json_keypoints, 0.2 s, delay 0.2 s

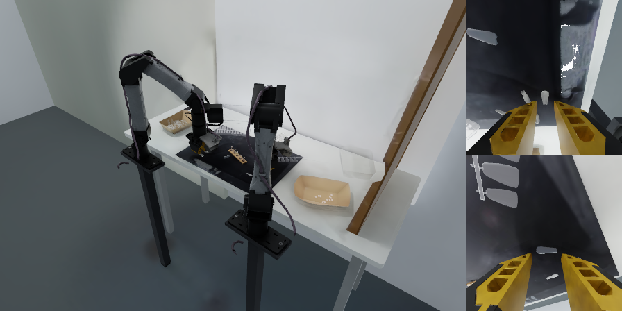R 283 -136 24, -3 -1 -100, -56 -83 2, 41. L 181 131 32, 3 2 -100, -100 5 -3, 23. Camera -539 -682 777, 61 54 -58, 66 -75 -1
{"right": {"points": [286.6, -134.6, 144.2, 300.5, -110.4, 23.6, 266.5, -160.9, 24.9]}, "left": {"points": [177.4, 128.2, 151.5, 159.8, 132.0, 30.8, 203.1, 129.7, 32.3]}}

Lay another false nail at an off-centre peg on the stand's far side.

{"right": {"points": [286.6, -134.7, 144.2, 300.6, -110.1, 23.6, 266.2, -161.2, 25.0]}, "left": {"points": [183.9, 126.1, 153.9, 162.9, 127.4, 33.6, 207.2, 124.5, 34.1]}}
